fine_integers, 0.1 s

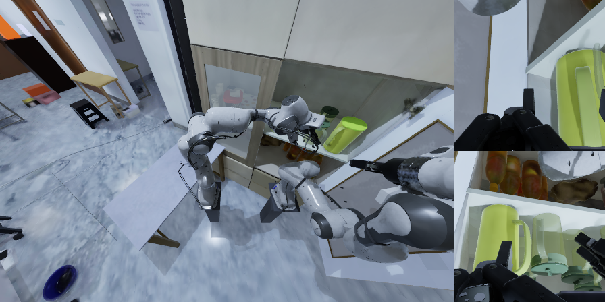R -164 -380 661, 62 -16 -76, 26 97 0, 89. L 96 -361 536, 1 -69 -72, 100 0 1, 58. Camera -454 136 1104, 63 2 -78, 2 -100 -1
-16364,-37971,66094,3157,24220,-1134,8878,9646,-36066,53649,17701,17701,-7028,5791

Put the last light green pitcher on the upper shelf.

-16376,-37975,66086,3143,24225,-1147,8880,9269,-34817,52937,17513,17914,-7087,5997
